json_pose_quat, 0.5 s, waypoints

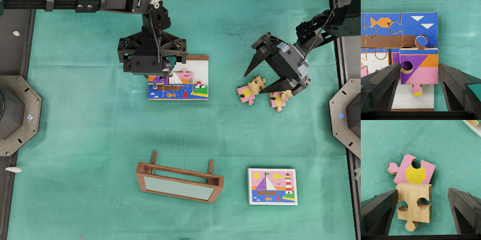R 88 -174 37, -34 54 -77, 74 65 14, 50. L 106 75 37, -38 1 -92, 1 100 1, 37. Camera -133 8 664, 19 1 -98, 1 -100 0
{"right": {"position": [0.088, -0.174, 0.037], "rotation": [0.278, -0.367, -0.866, -0.197], "gripper": 0.050}, "left": {"position": [0.106, 0.075, 0.037], "rotation": [0.194, -0.002, -0.981, -0.006], "gripper": 0.037}}

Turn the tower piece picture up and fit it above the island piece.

{"right": {"position": [0.084, -0.178, 0.033], "rotation": [0.278, -0.364, -0.868, -0.190]}, "left": {"gripper": 0.026}}
